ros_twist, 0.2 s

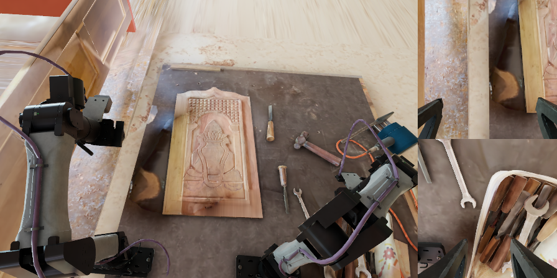R 170 -447 146, -5 2 -100, 4 -100 -2, 42. L 276 274 307, 47 0 -88, 0 -100 0, 90. Camera -90 -30 874, 55 2 -83, 7 -100 3

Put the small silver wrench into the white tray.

right_twist: {linear: {x: 0.097, y: 0.090, z: -0.036}, angular: {x: 0.00, y: 0.12, z: 0.23}}
right_gripper: {position: 0.043}
left_twist: {linear: {x: 0.000, y: 0.000, z: 0.000}, angular: {x: 0.00, y: 0.00, z: 0.00}}
left_gripper: {position: 0.090}
